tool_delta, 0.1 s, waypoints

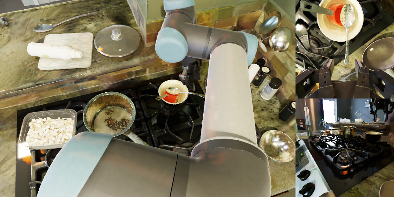R 159 611 479, 28 95 -16, 47 1 88, 43. Camera 827, 0 83 55, 100 0 0

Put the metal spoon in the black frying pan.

R500501506500500499500
